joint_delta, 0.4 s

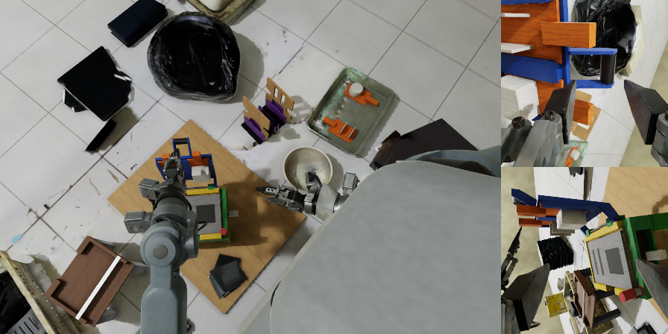R joints -116 34 3 127 113 28 -15, 243 -136 303, 83 38 -40, -37 -17 -91, 78. L joints 51 -62 9 -119 -117 -7 -52, 462 -48 372, 61 -55 -57, 43 -38 82, 42. Camera 123 51 1200, 21 -23 -95, -75 -67 0

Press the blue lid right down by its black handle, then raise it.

R500500500500500500500501 L454475508524487509449501
